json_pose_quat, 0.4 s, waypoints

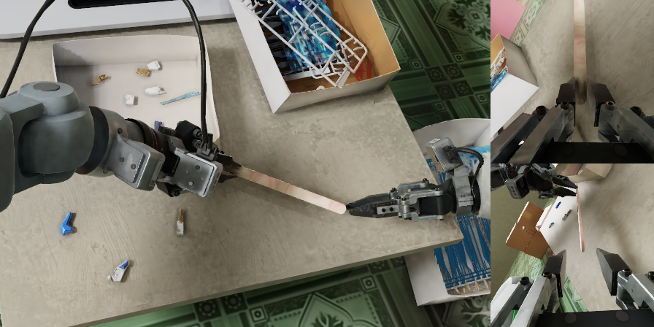R 415 -196 46, 4 95 -32, 61 -27 -74, 36. L 477 -33 45, 17 -81 -56, -68 31 -66, 13. Camera 3 199 855, 50 -26 -83, -13 -97 22
{"right": {"position": [0.415, -0.196, 0.046], "rotation": [0.548, -0.772, -0.251, -0.202], "gripper": 0.036}, "left": {"position": [0.477, -0.033, 0.045], "rotation": [0.102, 0.368, -0.802, 0.459], "gripper": 0.013}}

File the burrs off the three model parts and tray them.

{"right": {"position": [0.421, -0.182, 0.048], "rotation": [0.550, -0.771, -0.251, -0.201], "gripper": 0.035}, "left": {"position": [0.478, -0.035, 0.050], "rotation": [0.101, 0.368, -0.800, 0.463], "gripper": 0.007}}
